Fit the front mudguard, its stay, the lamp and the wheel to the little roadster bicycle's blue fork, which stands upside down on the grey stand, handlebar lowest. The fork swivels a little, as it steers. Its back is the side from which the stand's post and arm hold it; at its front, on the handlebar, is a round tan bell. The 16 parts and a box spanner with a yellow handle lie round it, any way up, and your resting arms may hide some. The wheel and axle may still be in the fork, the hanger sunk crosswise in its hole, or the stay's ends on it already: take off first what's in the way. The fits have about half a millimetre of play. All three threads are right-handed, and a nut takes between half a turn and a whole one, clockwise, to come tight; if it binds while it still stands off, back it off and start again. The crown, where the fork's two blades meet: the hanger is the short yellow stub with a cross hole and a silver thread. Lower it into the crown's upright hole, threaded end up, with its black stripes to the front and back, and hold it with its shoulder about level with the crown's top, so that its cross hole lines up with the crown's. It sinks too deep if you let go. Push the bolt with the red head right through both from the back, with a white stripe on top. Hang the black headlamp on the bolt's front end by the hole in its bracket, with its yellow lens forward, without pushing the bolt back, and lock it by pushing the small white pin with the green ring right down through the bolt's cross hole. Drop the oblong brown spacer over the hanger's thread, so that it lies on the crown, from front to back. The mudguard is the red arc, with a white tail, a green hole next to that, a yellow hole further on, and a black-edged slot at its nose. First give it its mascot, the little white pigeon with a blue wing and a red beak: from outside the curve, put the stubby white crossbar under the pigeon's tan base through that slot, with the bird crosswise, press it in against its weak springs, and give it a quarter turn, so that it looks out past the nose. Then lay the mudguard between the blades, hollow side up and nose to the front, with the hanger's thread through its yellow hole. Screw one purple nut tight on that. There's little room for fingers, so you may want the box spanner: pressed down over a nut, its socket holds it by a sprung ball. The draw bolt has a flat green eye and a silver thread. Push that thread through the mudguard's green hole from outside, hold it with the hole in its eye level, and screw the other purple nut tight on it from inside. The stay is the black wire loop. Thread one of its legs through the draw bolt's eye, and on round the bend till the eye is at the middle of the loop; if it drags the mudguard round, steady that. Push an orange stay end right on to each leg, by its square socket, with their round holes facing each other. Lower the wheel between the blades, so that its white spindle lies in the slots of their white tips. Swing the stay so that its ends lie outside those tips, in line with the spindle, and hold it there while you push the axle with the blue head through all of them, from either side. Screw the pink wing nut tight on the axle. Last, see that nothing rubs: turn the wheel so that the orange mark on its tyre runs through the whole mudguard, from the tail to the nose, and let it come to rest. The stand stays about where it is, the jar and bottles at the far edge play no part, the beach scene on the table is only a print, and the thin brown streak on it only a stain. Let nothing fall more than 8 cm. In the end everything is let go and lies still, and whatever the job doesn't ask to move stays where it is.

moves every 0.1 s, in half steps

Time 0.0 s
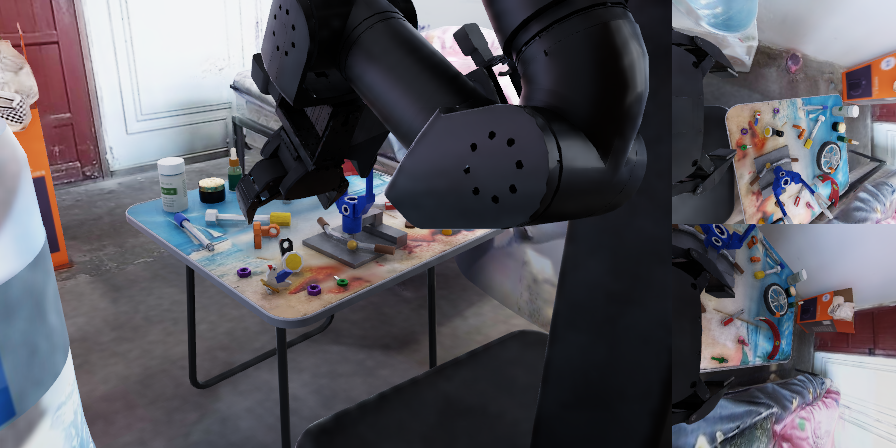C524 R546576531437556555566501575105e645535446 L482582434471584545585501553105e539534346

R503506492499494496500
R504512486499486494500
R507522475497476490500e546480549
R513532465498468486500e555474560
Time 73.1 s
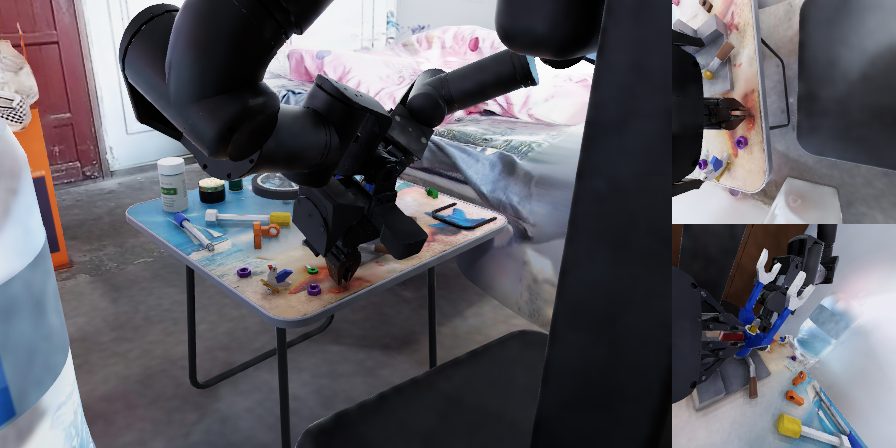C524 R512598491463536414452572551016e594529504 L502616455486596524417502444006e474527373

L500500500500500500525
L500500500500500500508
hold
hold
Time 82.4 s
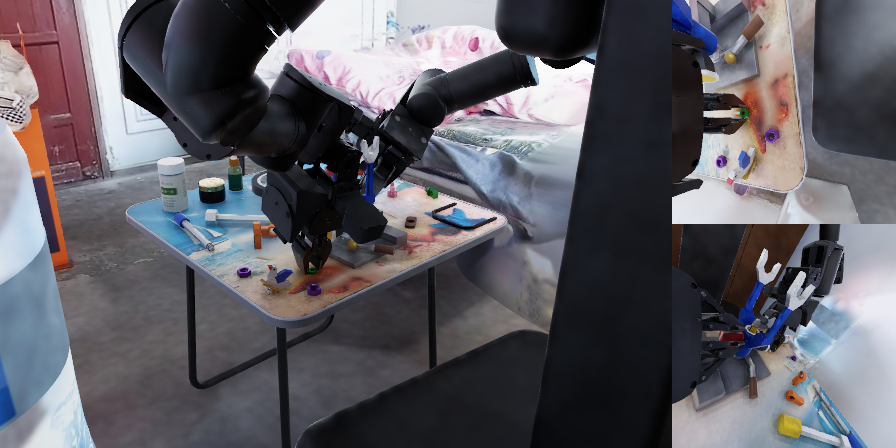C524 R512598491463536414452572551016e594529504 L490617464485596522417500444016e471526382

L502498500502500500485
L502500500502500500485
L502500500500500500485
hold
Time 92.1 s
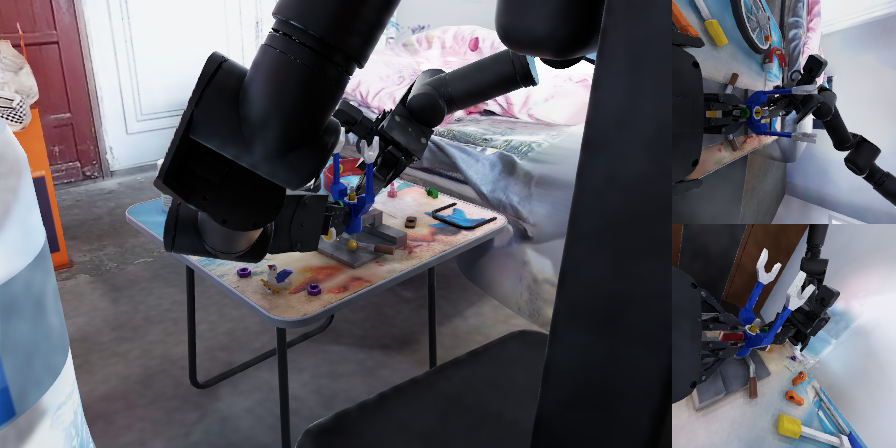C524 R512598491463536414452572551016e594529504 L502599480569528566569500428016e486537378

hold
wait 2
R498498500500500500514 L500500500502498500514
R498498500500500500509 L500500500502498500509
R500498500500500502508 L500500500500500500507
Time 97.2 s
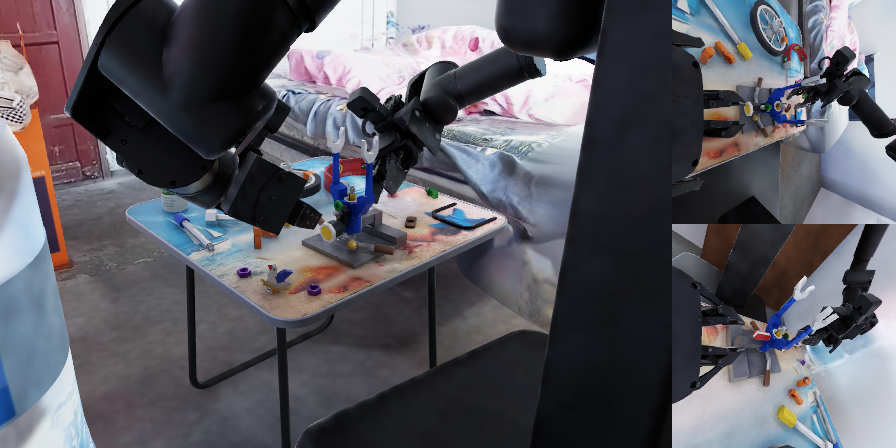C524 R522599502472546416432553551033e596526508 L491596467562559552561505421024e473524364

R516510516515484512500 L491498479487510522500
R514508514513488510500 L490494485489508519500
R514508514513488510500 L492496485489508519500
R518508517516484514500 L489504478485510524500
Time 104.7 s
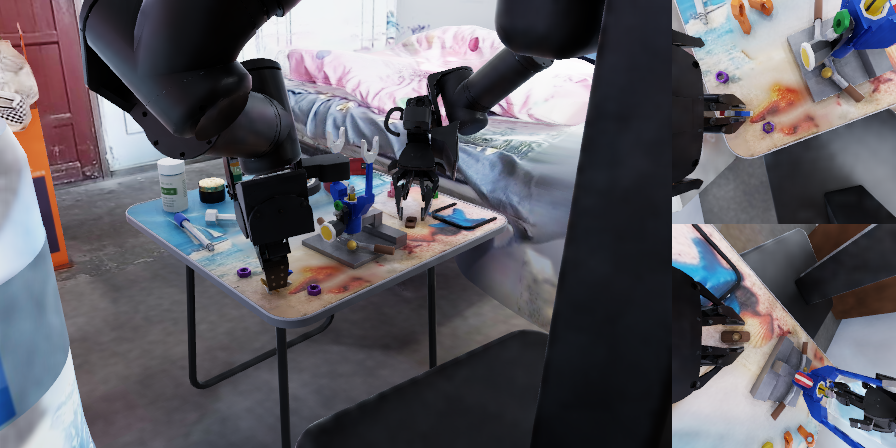C524 R538615510486574435402500522033e590524509 L478614447508600504535501406015e469521369

R498502500
R496500501
R496500501
R496500501
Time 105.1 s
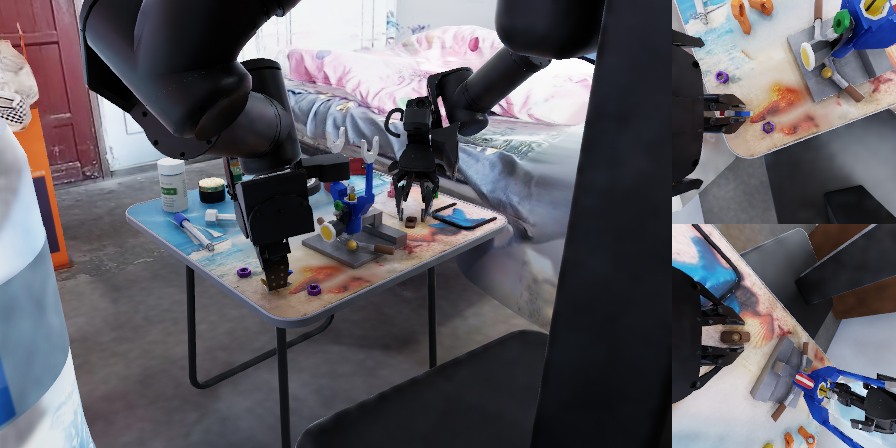C524 R538615510485574435402500522033e587524508 L478614447508600504535501406015e469521369

R496502501
R498502502
R500500500
hold
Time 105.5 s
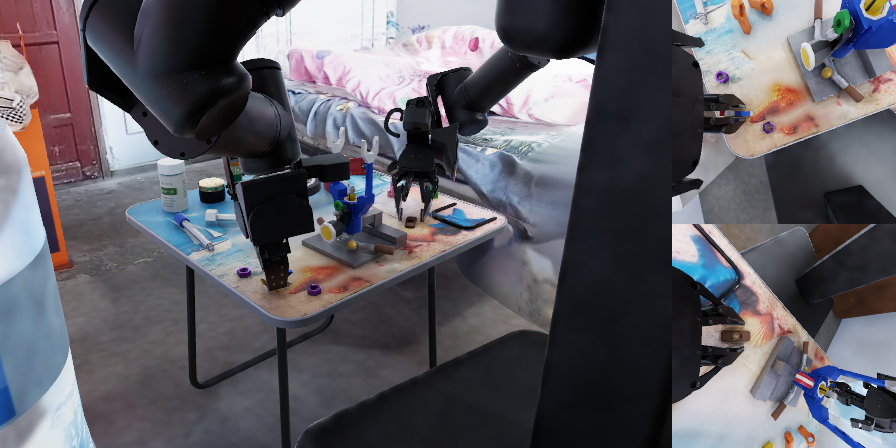C524 R538615510485574435403500522033e586524508 L478614447508600504535501406015e469521369

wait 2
R500498500
hold
R498498500500500500467
R498498500500500500467
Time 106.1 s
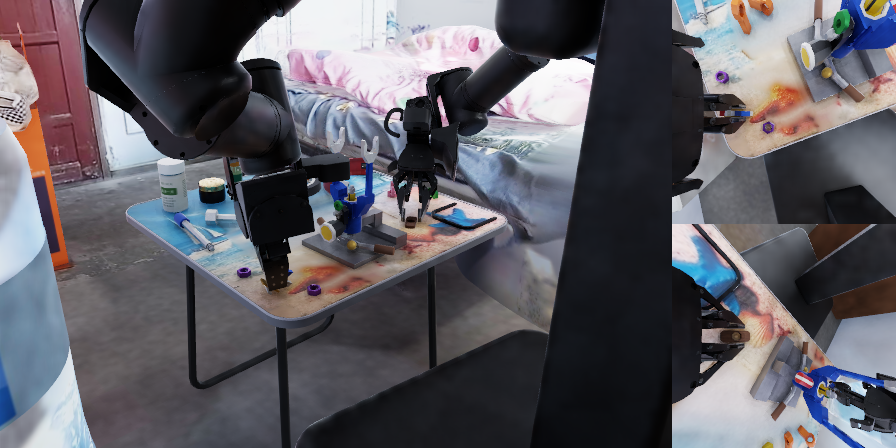C524 R538615510485574435402500522023e586524508 L478614447508600504535501406015e469521369

R500498500500500500477
R500500502500500500482
R498500502500500500482
R498500502500500500482
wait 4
L500502500500500500514
L500502500500500500508
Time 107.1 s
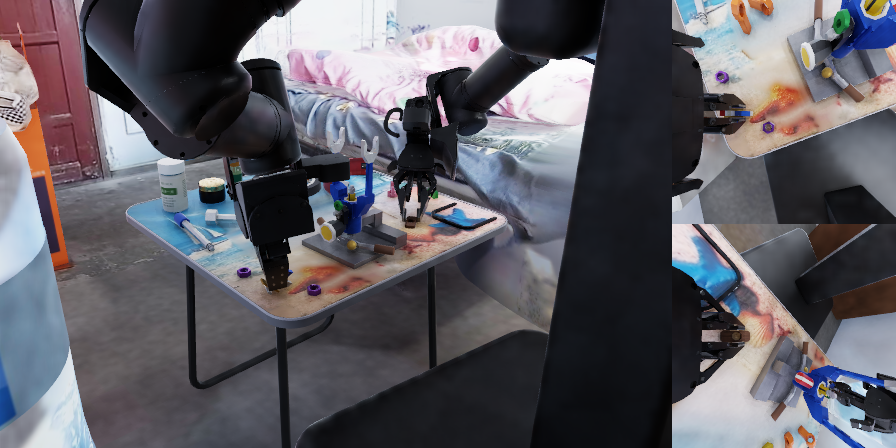C524 R538615510486574435402500522019e586524508 L478615447508600504535501406019e469521369

L500500500498500500506
hold
hold
hold
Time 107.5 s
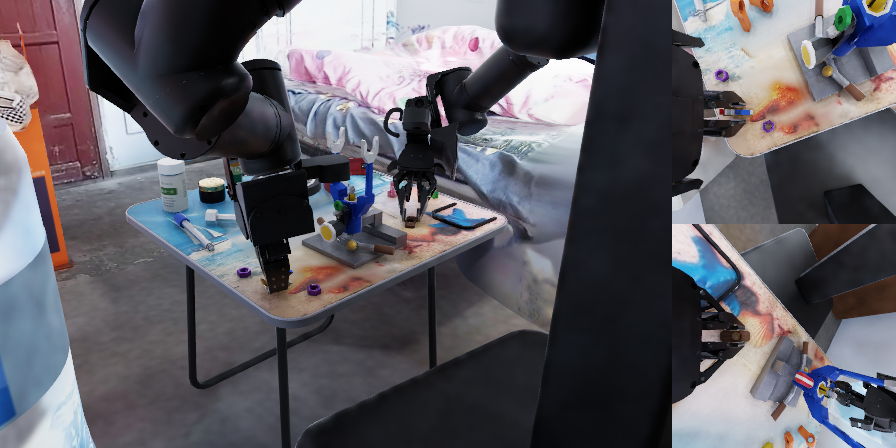C524 R538615510485574435402500522019e586524508 L478615447509600503535500406022e469521369

hold
hold
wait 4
L498484500
L496466497
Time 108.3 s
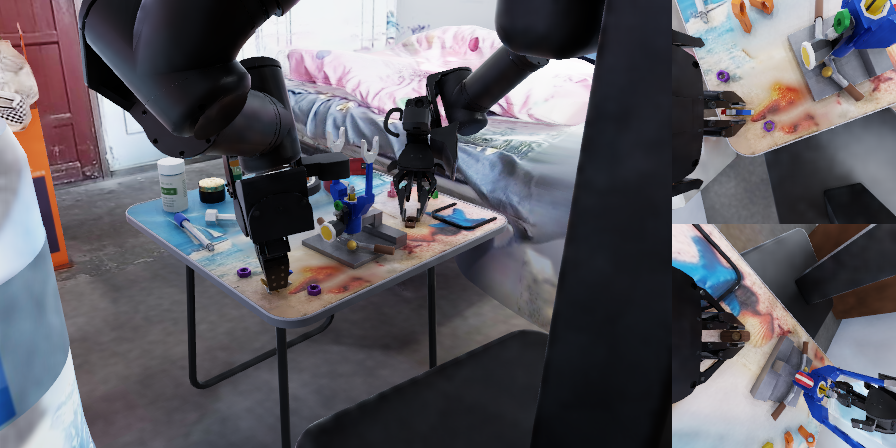C524 R538615510485574435402500522019e586524508 L478613447509600503535500406022e469521369

L496454501
L497452504
L499470504
L499488504
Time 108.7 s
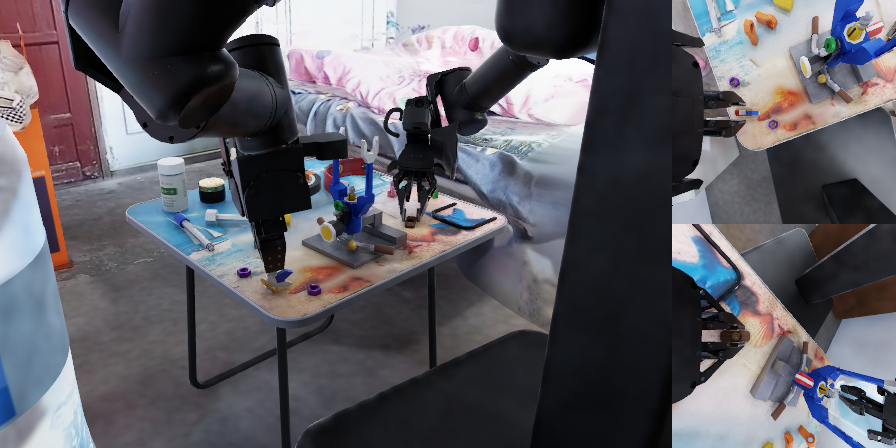C524 R538615510485574435402500522019e586524508 L477606447508600503535500406022e467518367

hold
hold
L504504503502502498500
L506510503
L504514501500504500500
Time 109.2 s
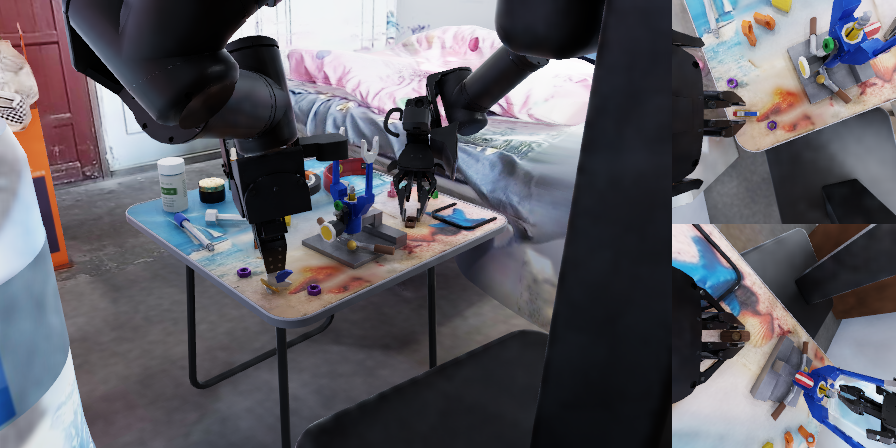C524 R538615510485574435402500522019e586524508 L477607448509600504534501406022e467518367

L506514501
L506512501500504500500
L502508502
L502508500
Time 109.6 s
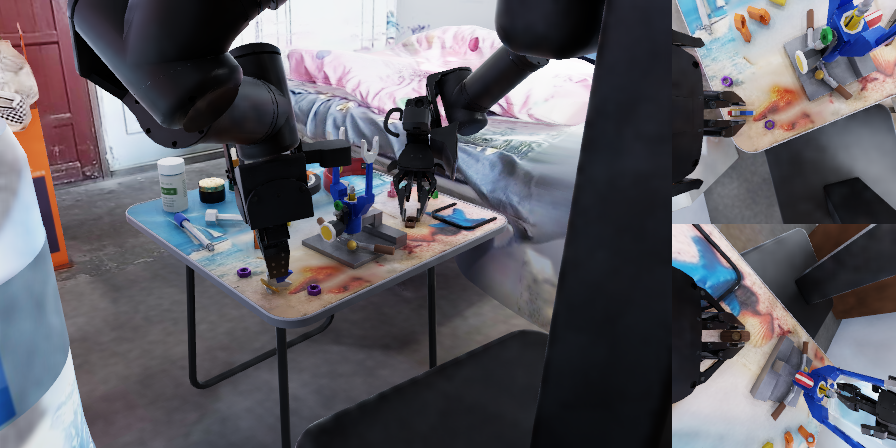C524 R538615510485574435402500522019e586524508 L478609448509600504532501405022e467519368

L500510500
L502510500
L502510500
L502510500
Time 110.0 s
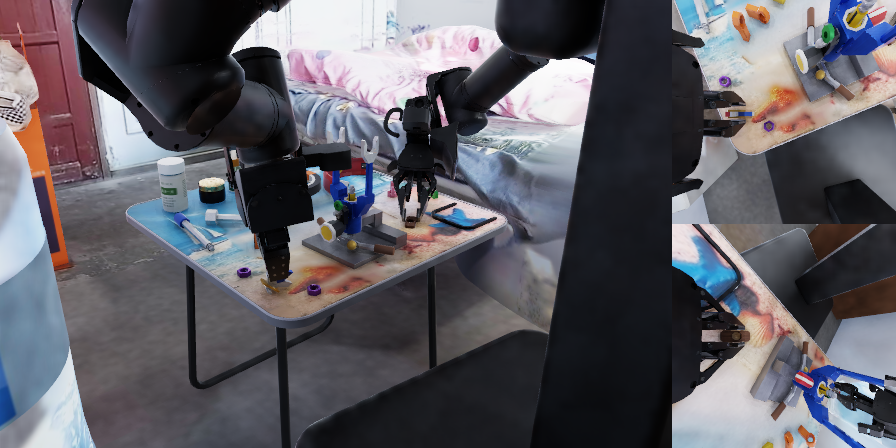C524 R538615510485574435402500522019e586524508 L478611448509600504532501405022e468520369

L502510498
L502510498
L502508498
L502508498
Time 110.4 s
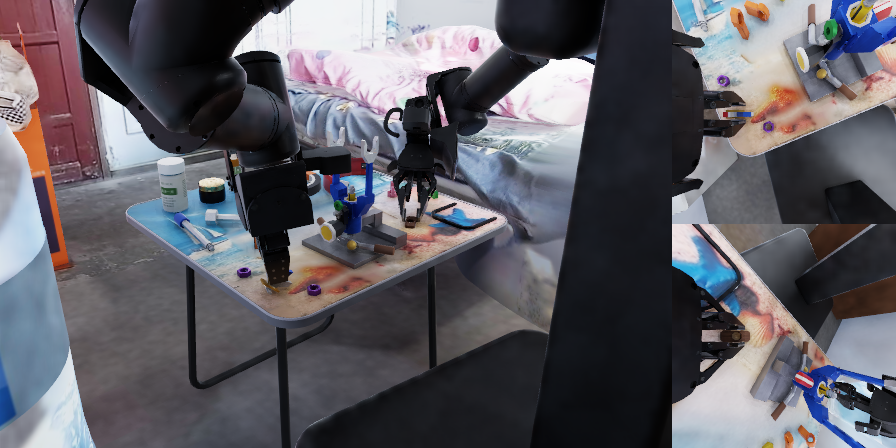C524 R538615510485574435402500522019e586524508 L478612448509600504532501405022e468520369

L504508499
L504510497
L503510496
L502508498
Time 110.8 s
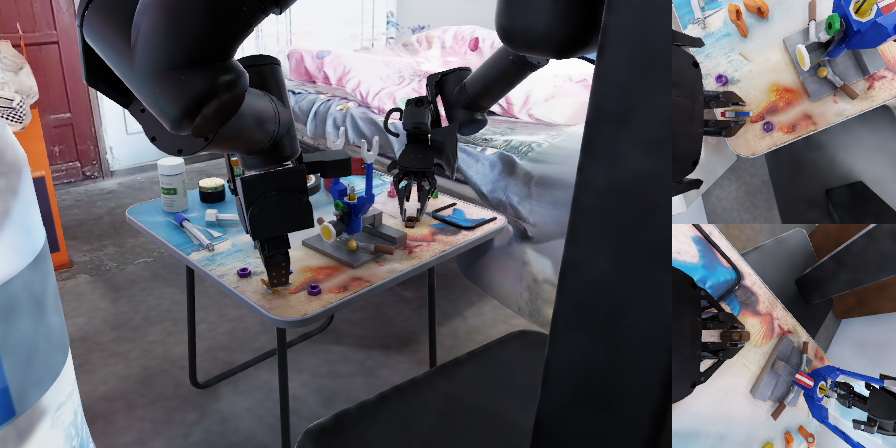C524 R538615510485574435402500522019e586524508 L478613448509600504532501405022e468521369

L502504498
L502502498500500500478
L502502498500500500478
L502502498500500500487
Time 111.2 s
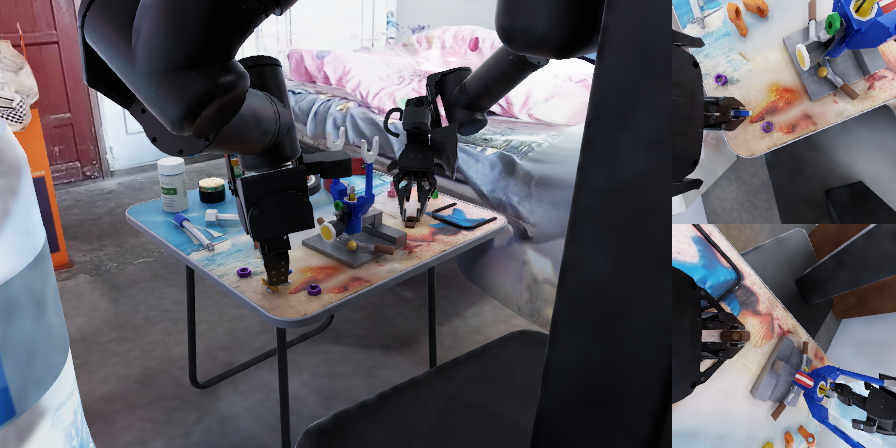C524 R538615510485574435402500522019e587524508 L479613448509600504532501405008e469521369

L502502498500500500493
L502502498500500500493
L502502498500500500493
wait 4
R500488500 L502500498
R500478500 L502498498
R498472500502504500490e616498538 L502496498
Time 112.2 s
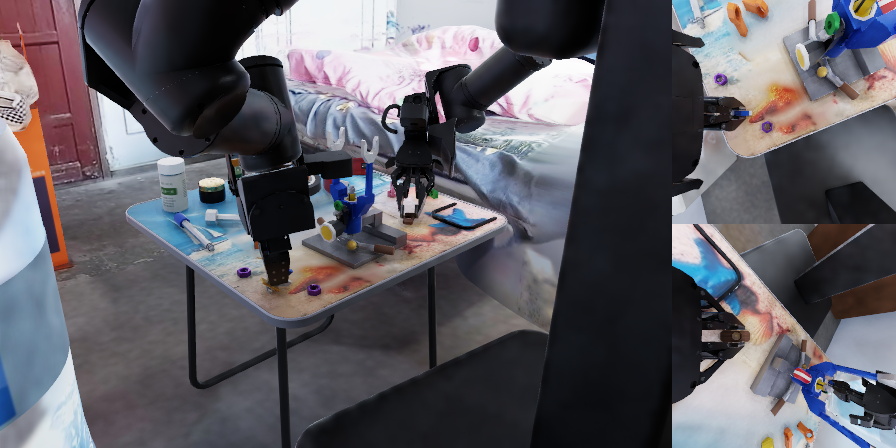C524 R537613511485575435403501523019e592524510 L479613448509600504532501405008e469521369

R502468488e605496530 L500496498
R496468481500502502490 L500496500
R494472487500504502490 L500494500
R495472491500504502490 L500494500
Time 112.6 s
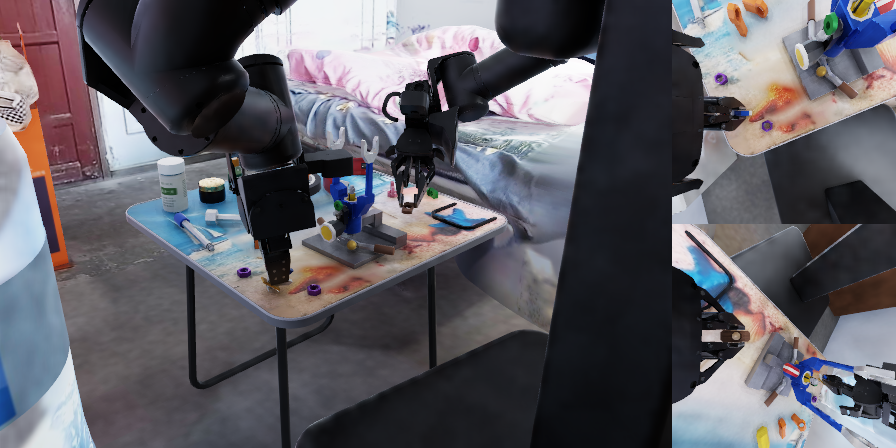C524 R536607509483575436403500525019e606522514 L479613448509600504532501405008e468521369

R497480494 L500494500
R493482491500504500490 L498494502
R491480489498508500490 L498494502
R490476487498508500490 L498494502
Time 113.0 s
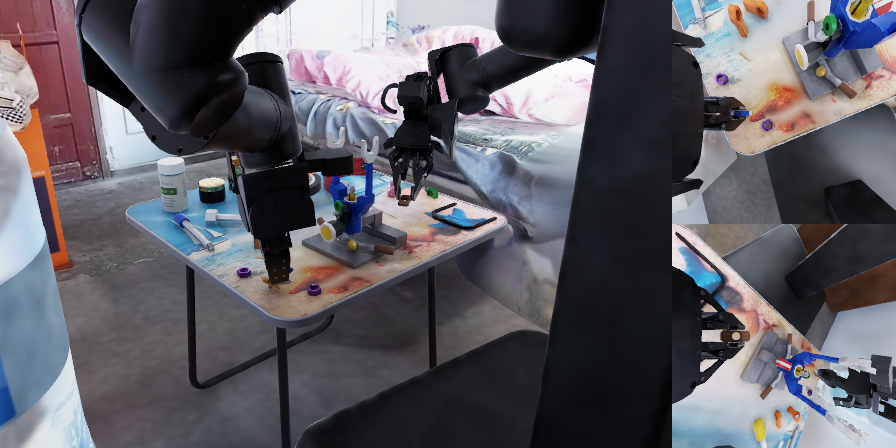C524 R534602508481574436404500529019e611521515 L479612448509600504532501405008e468520369

R490478487500508500490 L500494502
R488478486500508500490 L498494502
R490476487500508500490 L498494502
R491480489500506500490 L498494502
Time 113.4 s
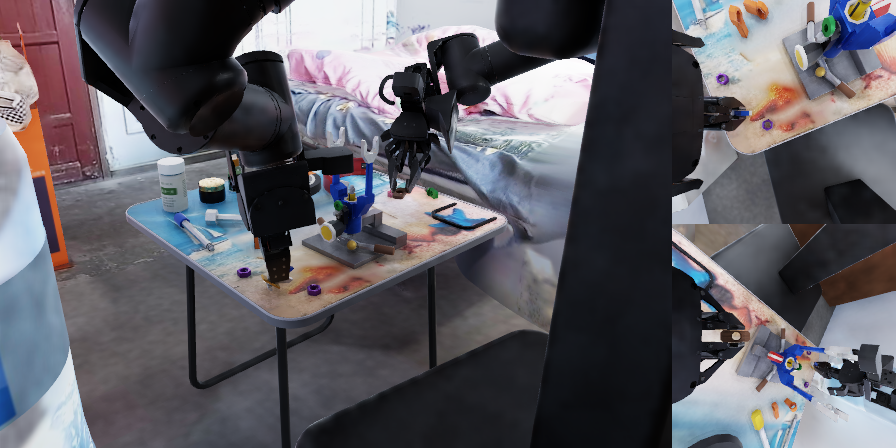C524 R531598506477575437406500534019e615520516 L479612447509600504532501405008e468520368

R490482487500506500490 L497494504
R486482484500510500490 L497494504
R484480482498510500490 L497494504
R484482482498510500490 L498492502
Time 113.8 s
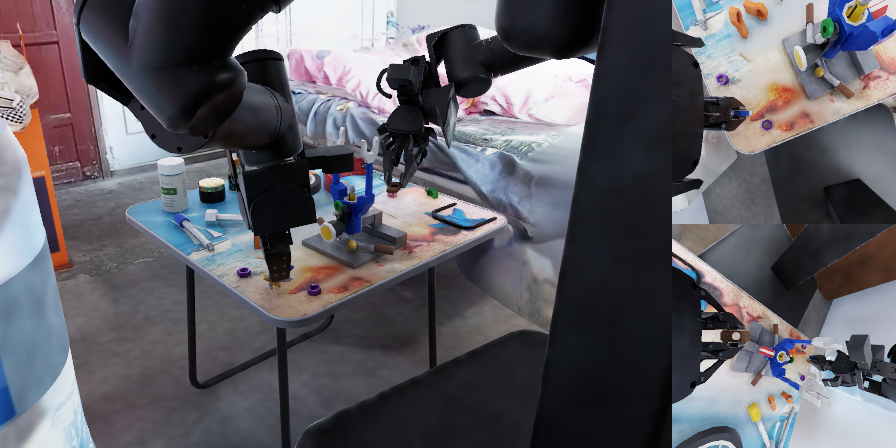C524 R528594502473574439408500540019e618519516 L479611448509600504532501405008e468520368

R484482484500510502490 L498492502
R486482484500510500490 L497494504
R490486487500508500490 L497494504
R486486486500508500490 L497494504
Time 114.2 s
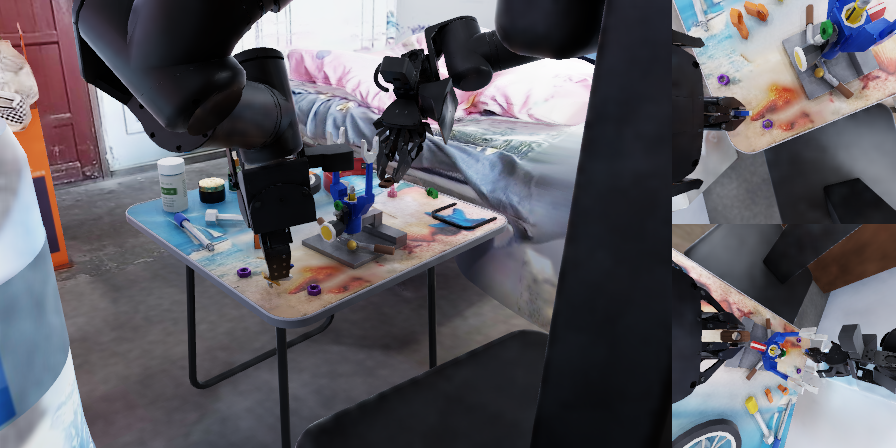C524 R525591500469574441411500546019e620519516 L479611447509600504532501405008e468520368

R484486484500510500490 L497494504
R482484481500510500490 L496494501
R484484482498510500490 L496492501
R482484483498512500490 L498494502
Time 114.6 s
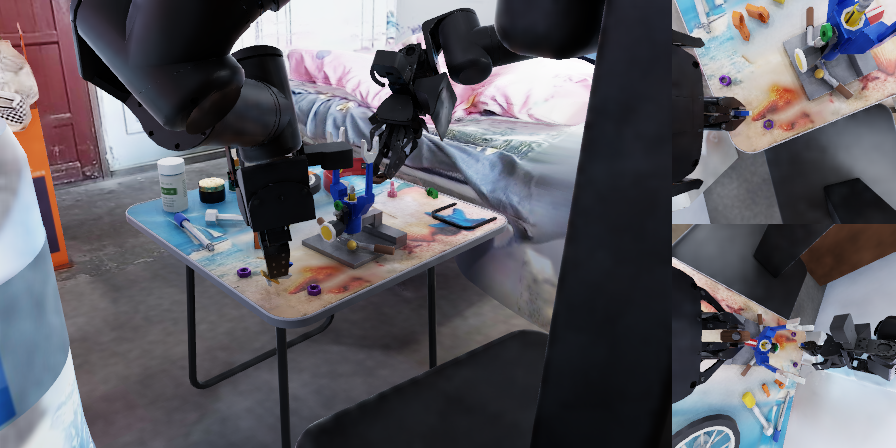C524 R521588497465574443415500553019e620519516 L479610448509600504532501405008e468519368

R482484483500512500490 L500494502
R488488484500508500490 L500496502
R486492484500508500490 L500496502
R484496484500510500490 L500494502
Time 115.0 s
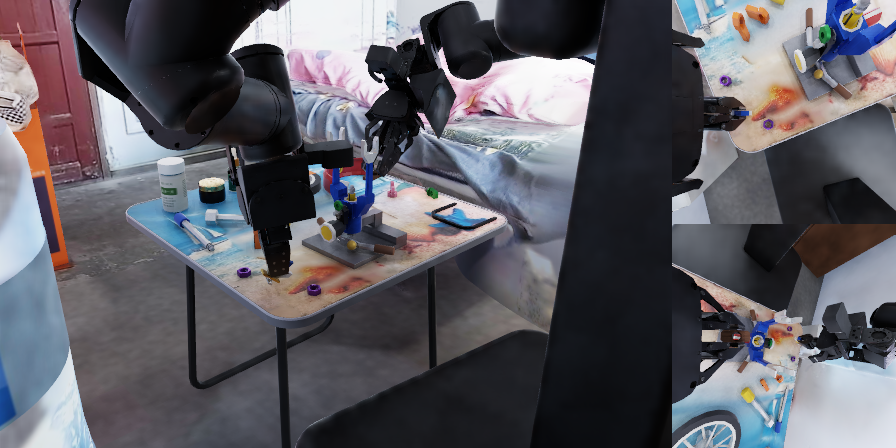C524 R517586494461575446419500559019e621520515 L479609448509600504532501405008e468519368

R483494479498508502490 L500494502
R486494482498508500490 L498496502
R488496486500508500490 L498496502
R488496486500508500490 L498496502
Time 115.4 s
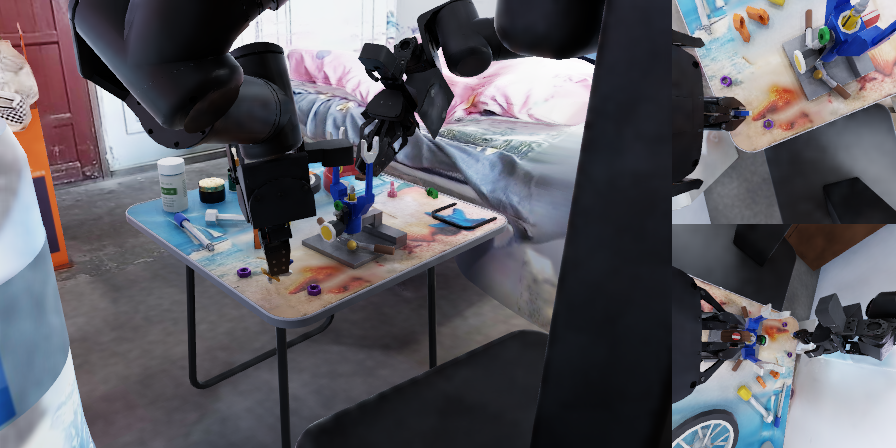C524 R514585491458574448423500563019e620521514 L479609448509600504532501405008e468519368

R490498487498506500490 L498496502
R489498488498506500490 L498496502
R491498491 L500496502
R493498491500504500490
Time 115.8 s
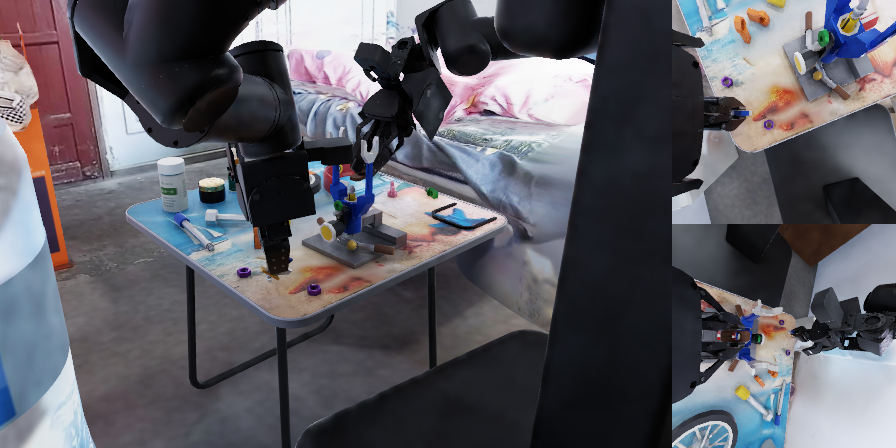C524 R512584490456574450425501566019e619522513 L479608448509600504532501405008e467519368

R495500493e502512488
R495502493500504500490 L500498500
R495502491
R495502493498504500490
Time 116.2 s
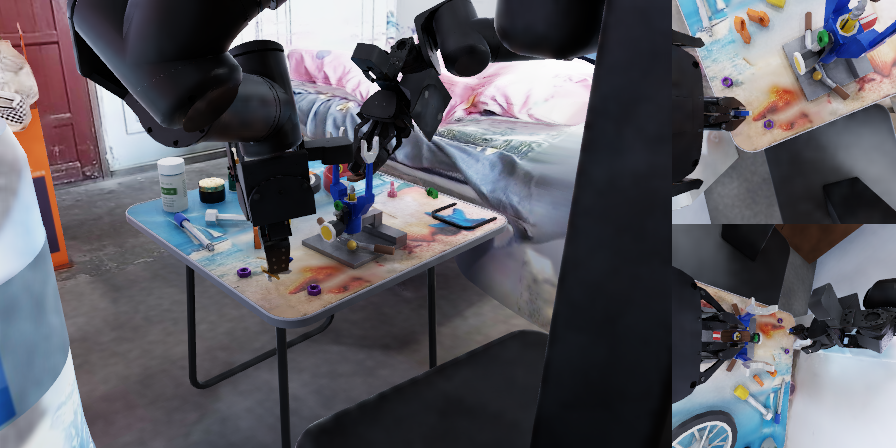C524 R511584489455574450426500568019e619524512 L479608448509600504532501405008e467519368

R495502495
R495502493500504500490 L500498500
R495504493500506500490
R495502493 L500498502
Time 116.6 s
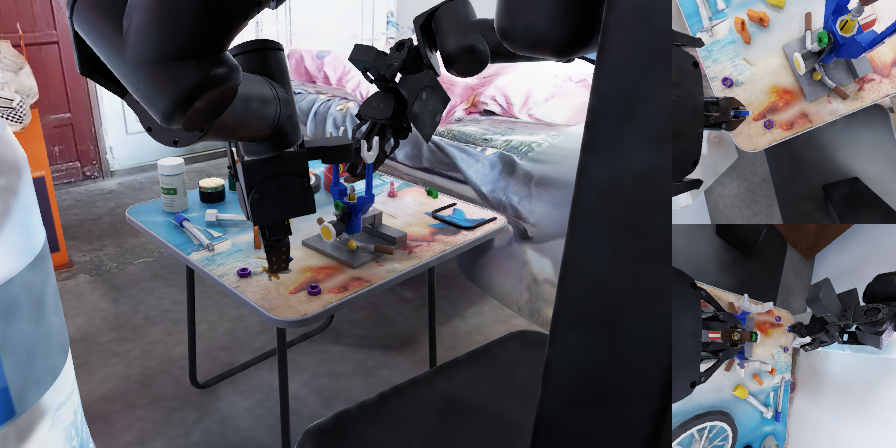C524 R510584487453574452429501570019e618525511 L479608448509600504532501405008e467519368

R495502493
R495502495500504500490
R495504495 L500498500
R495502493500504500490
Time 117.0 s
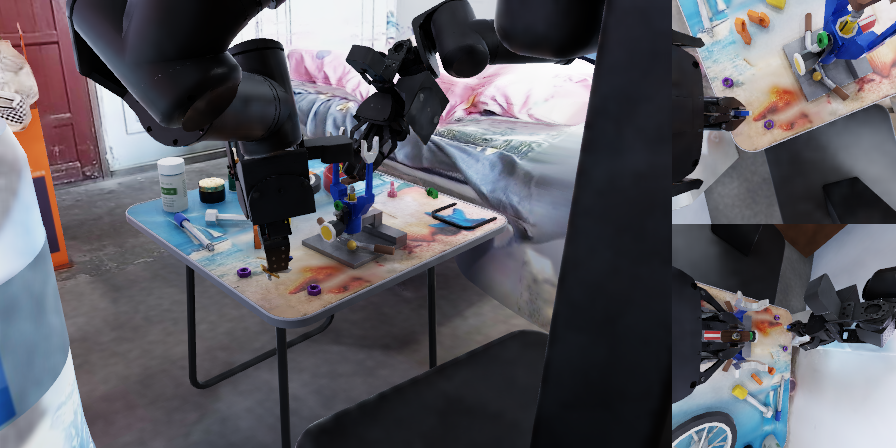C524 R508585487452574453430500571019e618525510 L479607448509600504532501405008e467519368

R497502494
R501502496
hold
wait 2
R502508500
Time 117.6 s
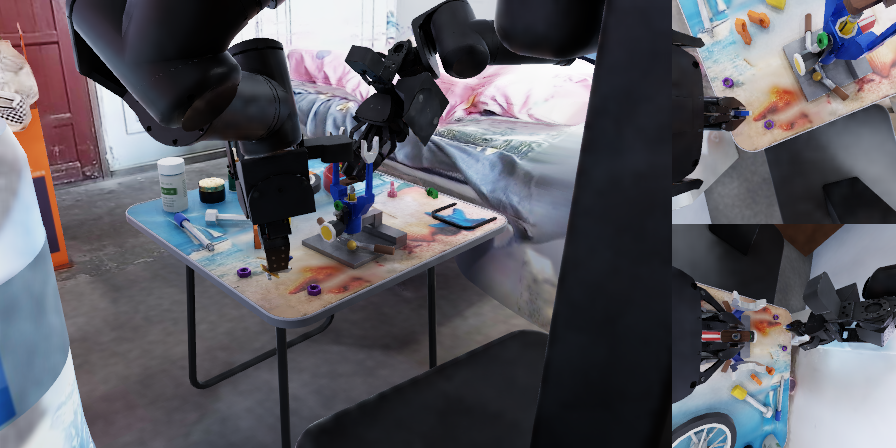C524 R508585486452574453431500572019e618526510 L479607448509600504532501405008e467519368

R502514500498502500490
R502514500
R502510500
R500504500
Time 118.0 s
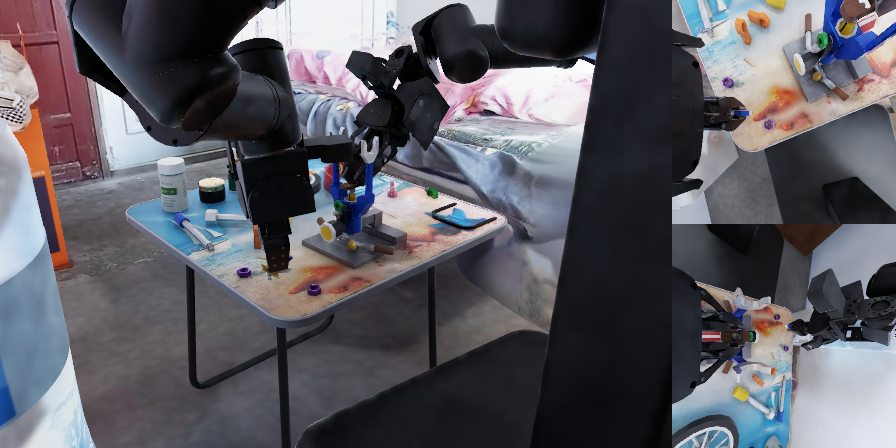C524 R508587486452574453431501573019e618526509 L479607448509600504532501405008e467519368

R500504498
R498504500
hold
R500502500
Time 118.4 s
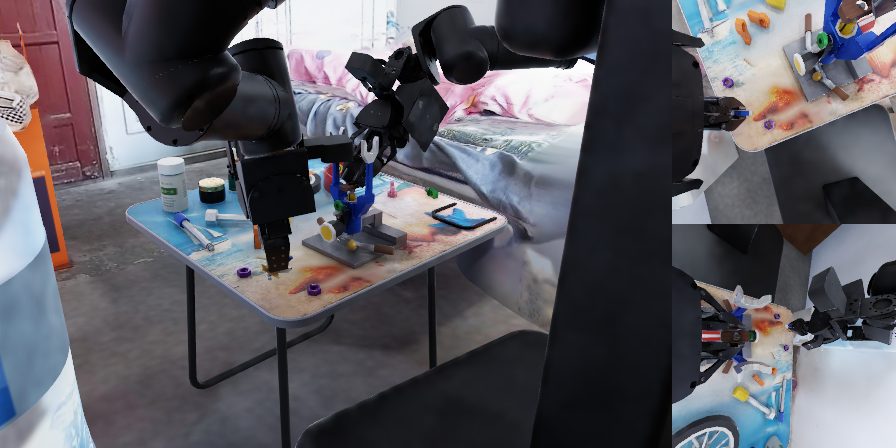C524 R508587486451574453431501573019e618527509 L479607448509600504532501405008e467519368

R502502500
R504502499
R504502499
R503502496
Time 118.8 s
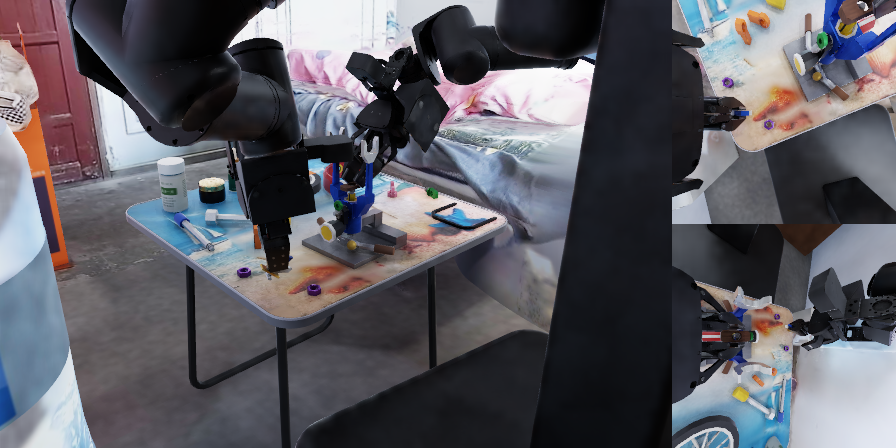C524 R508587486451574453431501573019e618527509 L479607448509600504532501405008e467519368

R501502496
R500504498
R498504498
R498504500
R498502502
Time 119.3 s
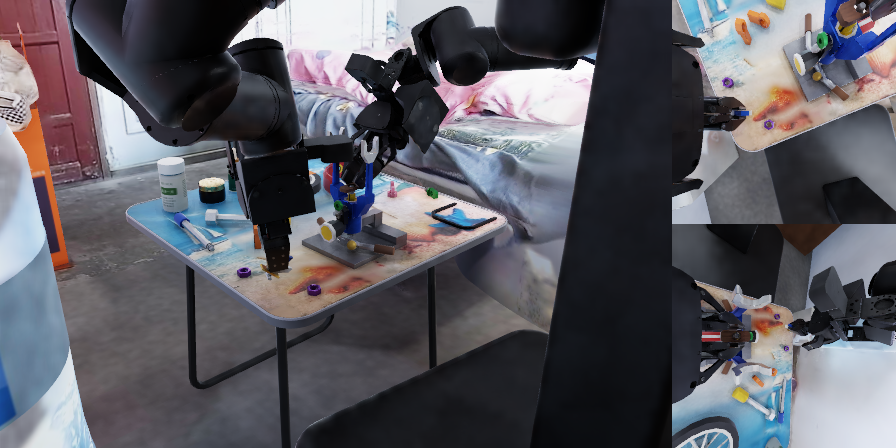C524 R508588486451574453431501573019e618527509 L479607448509600504532501405008e467519368

R500502502
R502500500
R502502500
hold
R502504500
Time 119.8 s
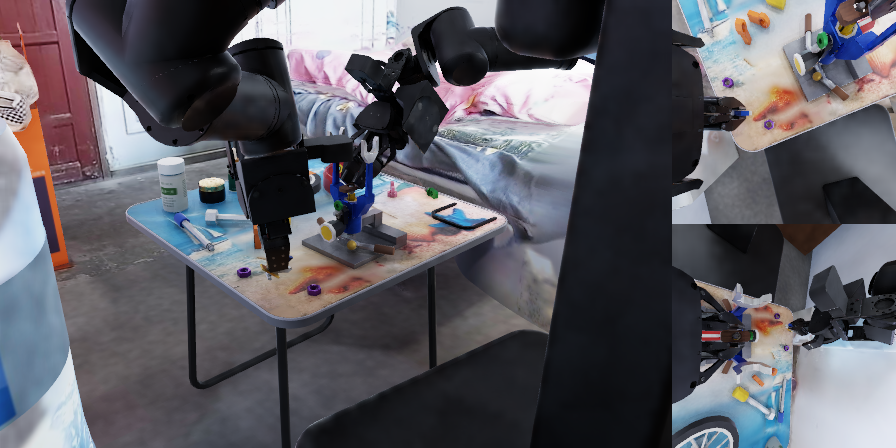C524 R508588486451573453431501573019e618527509 L479607448509600504532501405008e467519368

R502504498
R502504498
R502504498
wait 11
R500500500500500500514
R500500500500500500507
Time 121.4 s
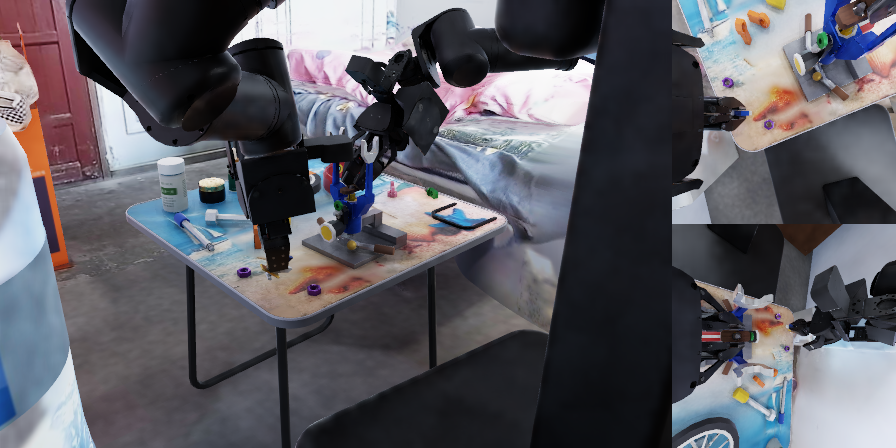C524 R508589486451574453431501573023e618527509 L479607448509600504532501405008e467519368

R500500500500500500506
hold
hold
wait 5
R507490507
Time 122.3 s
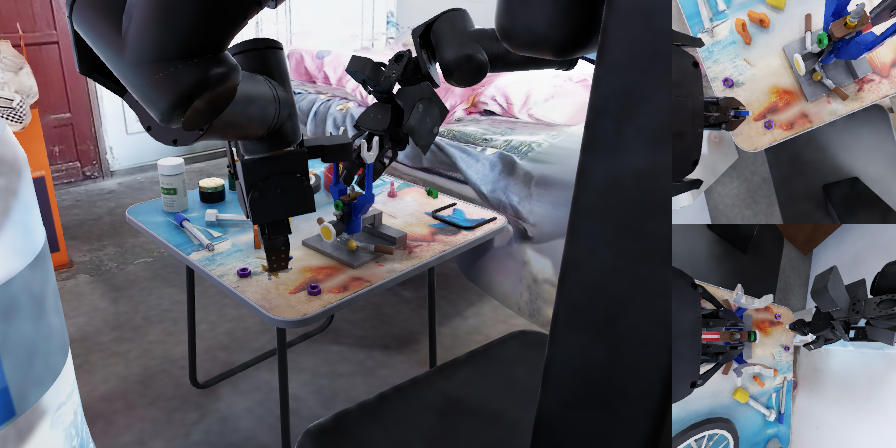C524 R508588486451574453431501572026e618527509 L479607448509600504532501405008e467519368

R512480514
R518476531500510498500
R516478545501518496500
R509496552501528494494
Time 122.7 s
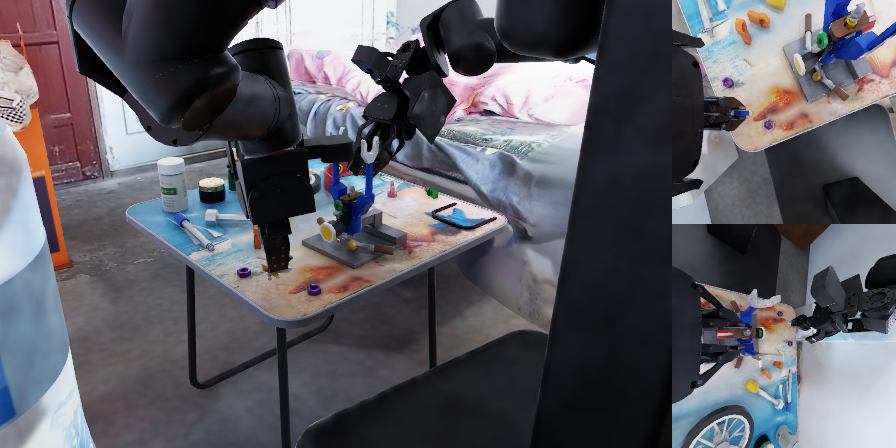C524 R511585493449575458438502578025e622525510 L479607448509600504532501405008e467519368

R499512550503534494494
R498522546501536494495
R496520544499536494500
R496520548499538494500
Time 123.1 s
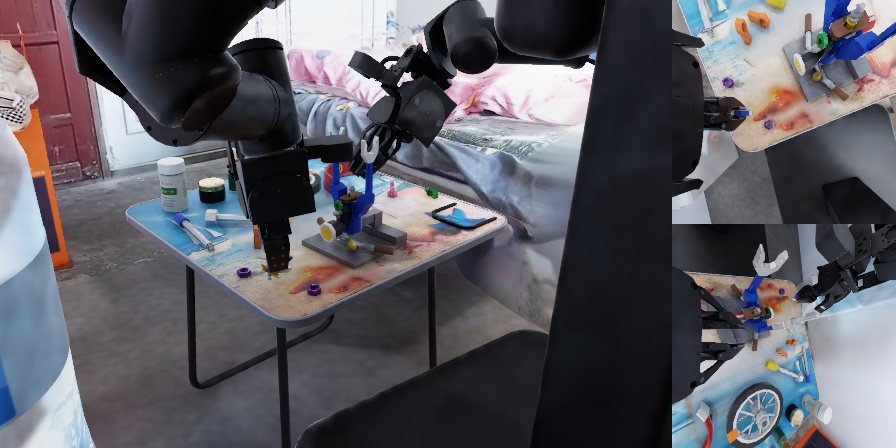C524 R511589501444578471457503590021e623527507 L479607448509600504532501405008e467519368

R496520548499538494500
R498522546499538494500
R498522546499538494500
R496522546499536494500
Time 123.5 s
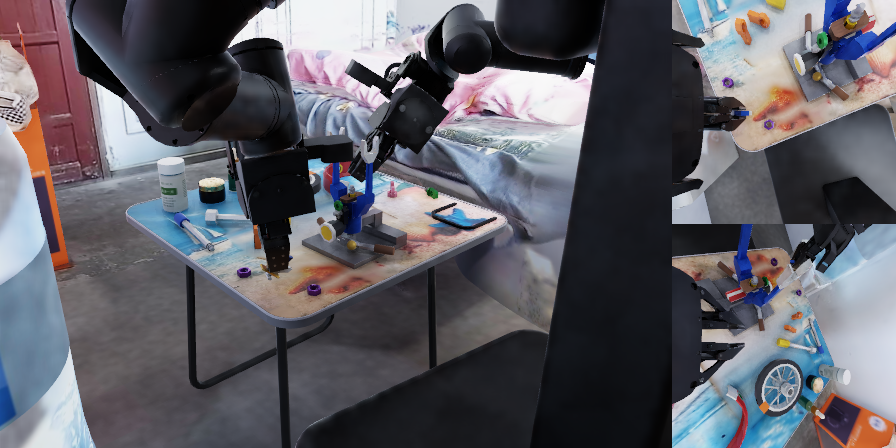C524 R510594513442581488486504599021e620532501 L479607448509600504532501405008e467519368

R496520548499536494500
R496520548499538494500
R496522548499538496500
R496522546499538496500
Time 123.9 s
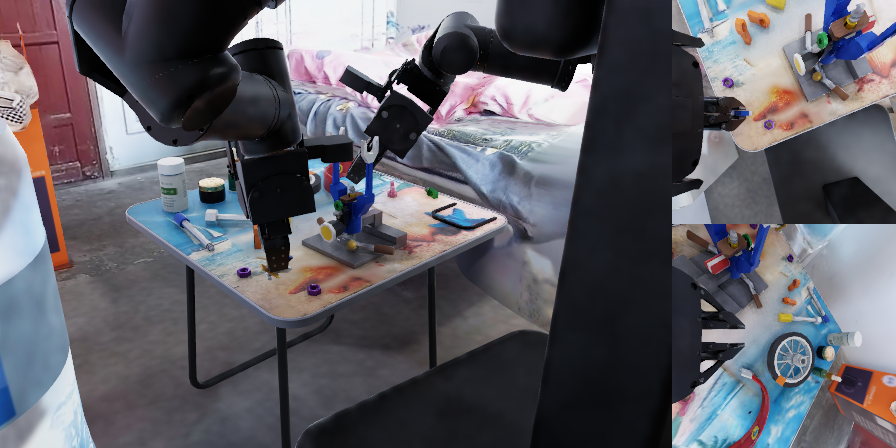C524 R509599523444583504512503599021e614537495 L479607448509600504532501405008e467519368

R500524546499538494500
R498522546499538494500
R498520544499536494500
R496512528498522498500
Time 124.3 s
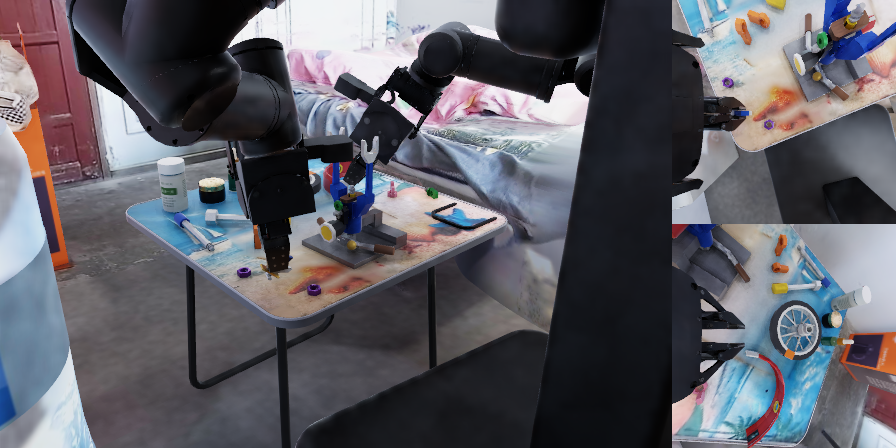C524 R509603531451585517536502593021e607540488 L479607448509600504532501405008e467519368

R497510522498518498500
R498510528500520498500
R495508526500518498500
R497506522500516498500e485496508
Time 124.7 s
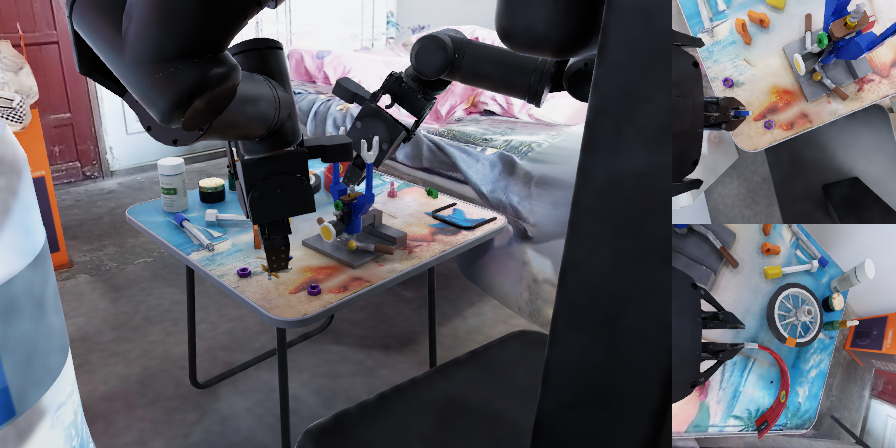C524 R509606535455586523546501589021e602541486 L479607448509600504532501405008e467519368

R496502516500510500500e494494515
R500500518500508498500
R498502516500510498500
R494502513500510500500
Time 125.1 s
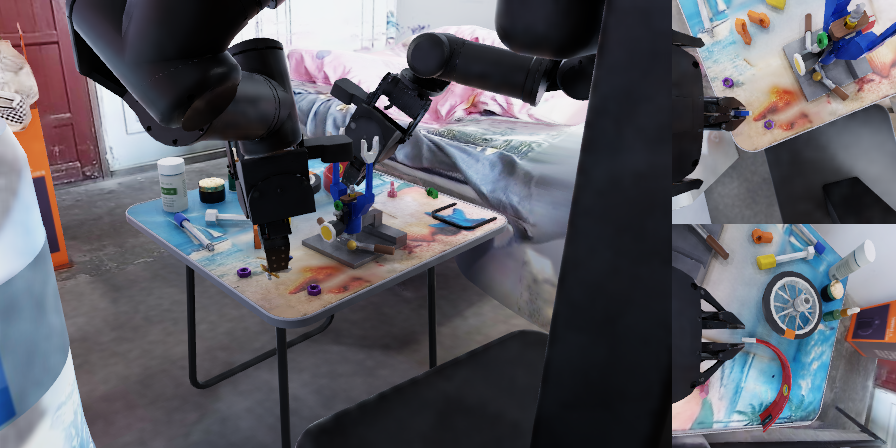C524 R509607538458587526552500585021e600540487 L479607448509600504532501405008e467519368

R496504516500510500500e492494511
R498502514500508500500e500492518
R501498510
R499496504
